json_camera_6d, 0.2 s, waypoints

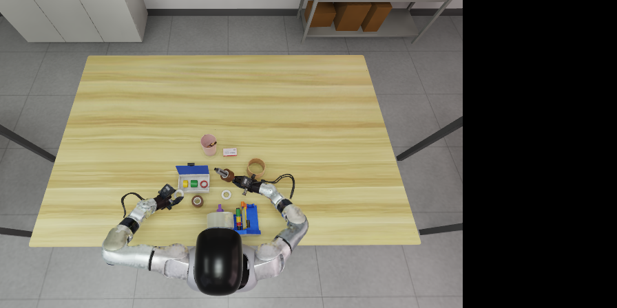R 19 117 1066, -83 -22 52, -36 91 -19, 20. L -228 173 1017, 54 -17 82, -75 -54 38, 43. Camera 1101, 0 -40 -92
{"right": {"position": [0.019, 0.117, 1.066], "rotation": [0.432, 0.349, 0.832, -0.363, 0.911, -0.194], "gripper": 0.020}, "left": {"position": [-0.228, 0.173, 1.017], "rotation": [-0.376, 0.825, 0.422, -0.751, -0.538, 0.382], "gripper": 0.043}}

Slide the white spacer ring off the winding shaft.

{"right": {"position": [0.019, 0.117, 1.066], "rotation": [0.433, 0.349, 0.831, -0.362, 0.912, -0.194], "gripper": 0.000}, "left": {"position": [-0.251, 0.187, 1.028], "rotation": [-0.388, 0.830, 0.401, -0.789, -0.524, 0.321], "gripper": 0.036}}
